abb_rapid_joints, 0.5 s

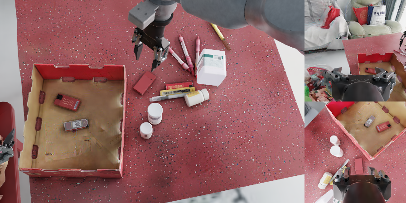R joints -148 -79 79 49 40 15 -63, 563 -56 124, -16 21 -96, 79 61 0, 52. L joints 101 -40 -54 -127 -52 32 1, 419 314 236, 79 -24 -57, -28 -96 1, 101. Camera 108 16 1035, 35 -7 -93, -19 -98 0
T_ROB_R: MoveAbsJ [-147.8,-79.3,79.0,49.0,40.2,14.7,-63.4], vmax, fine, tool0;
T_ROB_R: g_MoveTo 52.4;
T_ROB_L: MoveAbsJ [101.4,-39.8,-53.8,-127.0,-52.0,31.7,1.1], vmax, fine, tool0;
T_ROB_L: g_MoveTo 101.0;

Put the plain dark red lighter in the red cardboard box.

T_ROB_R: MoveAbsJ [-154.8,-82.5,79.2,37.1,35.5,23.4,-63.8], vmax, fine, tool0;
T_ROB_R: g_MoveTo 56.2;
